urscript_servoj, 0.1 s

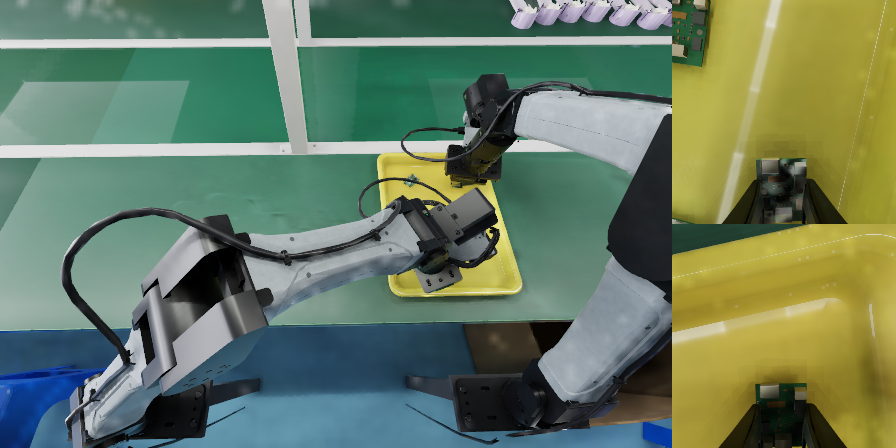R joints 4 118 85 -46 6 15, 428 -293 24, 19 -8 -98, -20 -98 4, 22. L joints -65 138 111 -39 7 9, 223 -206 20, 7 -43 -90, -97 -26 5, 22. Camera 57 -5 552, 45 -1 -89, -2 -100 1
servoj([0.0756, 2.0622, 1.4809, -0.7986, 0.0992, 0.2673]) # right
rq_move(199) # right
servoj([-1.1272, 2.4005, 1.9438, -0.6831, 0.1217, 0.1495]) # left
rq_move(199) # left

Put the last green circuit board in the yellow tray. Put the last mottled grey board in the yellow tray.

servoj([0.0754, 2.0624, 1.4809, -0.7969, 0.0982, 0.2673]) # right
rq_move(255) # right
servoj([-1.1273, 2.4005, 1.9438, -0.6829, 0.1211, 0.1469]) # left
rq_move(255) # left
